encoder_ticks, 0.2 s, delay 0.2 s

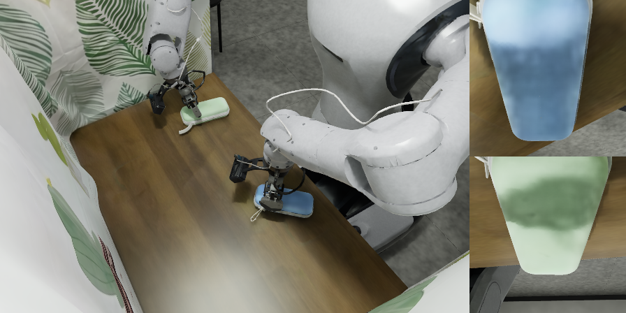R joints 33 -60 -83 -91 69 12 41, 323 -340 72, -26 5 -96, -16 -99 -1, 121. L joints -12 -72 40 -109 -27 36 -37, 270 75 72, -2 -1 -100, -68 -73 2, 121. Camera 587 410 873, -28 -50 -82, -87 50 -1
2425,1362,1102,1016,2830,2188,2509,121,1909,1224,2508,810,1746,2452,1625,121

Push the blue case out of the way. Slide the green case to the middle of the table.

2353,1354,1123,1073,2838,2180,2497,108,1948,1205,2529,864,1763,2432,1645,109
